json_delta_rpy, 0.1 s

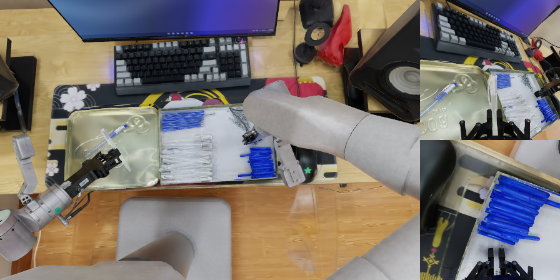R 347 -290 14, 0 0 -100, -39 92 0, 8. L 298 67 96, 69 -60 -40, -26 -72 64, 6. Camera 164 -166 768, 23 0 -97, -2 -100 -1

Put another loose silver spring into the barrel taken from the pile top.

{"right": {"position": {"x": -0.7, "y": -0.3, "z": 2.2}}, "left": {"position": {"x": 0.0, "y": 0.5, "z": 0.4}, "rotation": {"roll": -0.3, "pitch": -1.5, "yaw": 1.6}, "grip": 0.00}}
